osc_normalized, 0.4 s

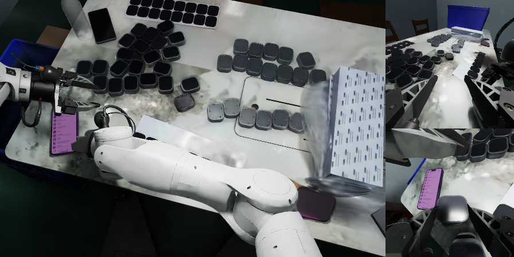R 383 286 59, 36 52 -78, 43 -83 -35, 60. L 483 297 126, 27 -82 -50, -93 -36 9, 64. Camera 111 -39 835, 41 7 -91, 16 -99 0

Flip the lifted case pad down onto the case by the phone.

[-0.009, 0.036, -0.020, -0.152, -0.118, 0.059, -0.19, 0.031, 0.022, -0.013, 0.054, -0.020, -0.002, -0.55]
